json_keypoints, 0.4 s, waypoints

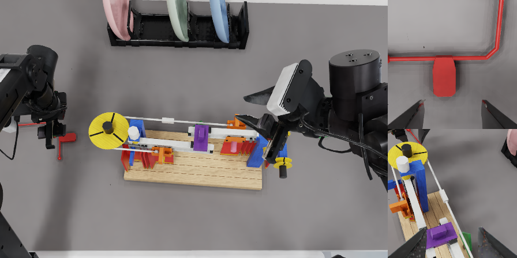R 274 -104 334, 39 72 -57, 90 -44 4, 36. L 360 296 67, 4 1 -100, 99 14 4, 39. Camera -5 9 853, 42 -4 -91, 0 -100 4
{"right": {"points": [227.6, -191.0, 402.8, 248.6, -91.7, 332.9, 299.1, -116.6, 335.4]}, "left": {"points": [355.4, 294.7, 186.4, 389.5, 300.5, 67.8, 331.2, 292.3, 65.3]}}

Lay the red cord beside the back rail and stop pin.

{"right": {"points": [227.6, -191.0, 402.9, 248.6, -91.6, 333.0, 298.9, -116.4, 335.5]}, "left": {"points": [353.5, 295.2, 184.4, 384.6, 302.7, 65.0, 325.7, 295.0, 64.0]}}
